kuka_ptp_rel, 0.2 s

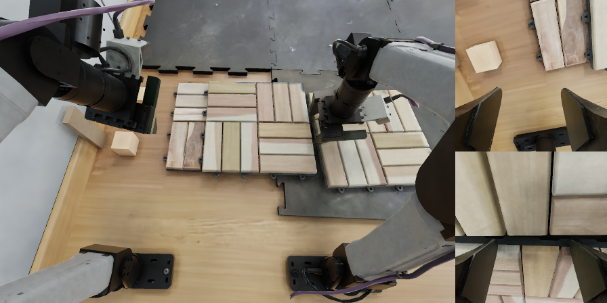R joints -3 109 78 -57 8 87, 357 -235 53, 4 -14 -99, -100 0 -4, 87. L joints -5 79 73 -60 3 9, 287 199 181, 41 -10 -91, -25 -97 -1, 71. Camera 58 3 560, 40 1 -92, 1 -100 -1

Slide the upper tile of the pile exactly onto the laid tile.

R: PTP_REL {A1 1.36, A2 0.19, A3 0.33, A4 -0.42, A5 0.11, A6 1.42}
L: GRIP(72.0)
